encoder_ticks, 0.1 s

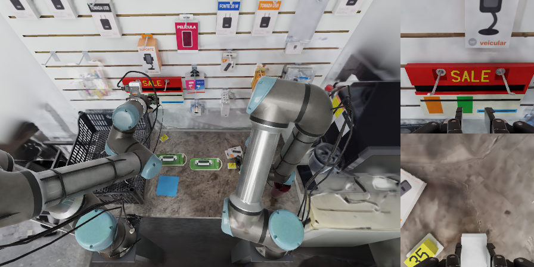R joints 74 -48 144 -186 -90 -151, 368 -272 32, 0 0 -100, -71 -71 0, 33. L joints 50 -97 139 -180 -58 -206, 539 205 452, 82 0 -57, 0 -100 1, 33. Camera -128 -32 1162, 55 0 -83, 0 -100 0
2892,1497,3685,-63,1022,333,33,2611,947,3630,4,1391,-297,33

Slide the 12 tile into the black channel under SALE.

2891,1444,3694,-20,1023,332,0,2611,947,3630,4,1391,-297,32
